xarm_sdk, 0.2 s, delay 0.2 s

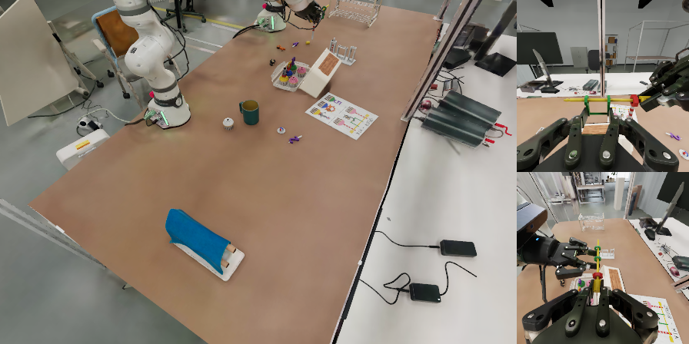R 473 -64 366, 6 74 -67, 100 -9 0, 17. L 468 29 338, 94 -4 -34, -4 -100 0, 46. Camera 861 -1148 858, -32 50 -81, 86 50 -3
right.set_servo_cartesian([472.9, -64.3, 366.3, 179.8, -47.7, 85.2])
right.set_gripper_position(160)
left.set_servo_cartesian([468.4, 28.6, 338.4, -179.2, -70.1, -3.1])
left.set_gripper_position(447)

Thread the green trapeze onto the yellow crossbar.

right.set_servo_cartesian([472.7, -64.2, 366.1, 179.9, -47.7, 85.1])
right.set_gripper_position(1)
left.set_servo_cartesian([468.6, 10.8, 339.2, -179.6, -70.6, -3.2])
left.set_gripper_position(56)
